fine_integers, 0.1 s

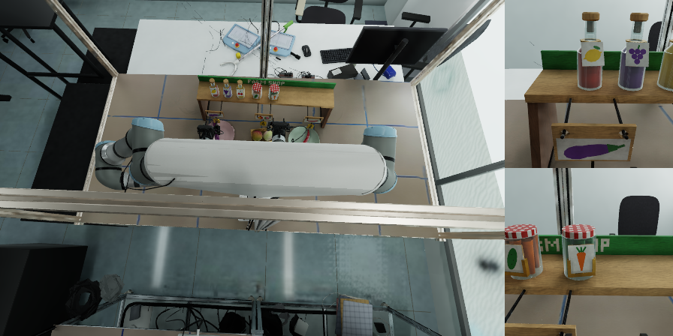R 470 -104 271, 92 -3 -38, -3 -100 0, 62. L 447 321 247, 92 -3 -39, -3 -100 1, 62. Camera -233 23 1540, 29 2 -96, 4 -100 -1
46988,-10427,27071,25961,-418,17300,6248,44708,32128,24713,26041,-284,17192,6172

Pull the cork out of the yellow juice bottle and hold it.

46927,-9286,28236,26004,-429,17271,6172,44709,32126,24703,26045,-282,17190,6183
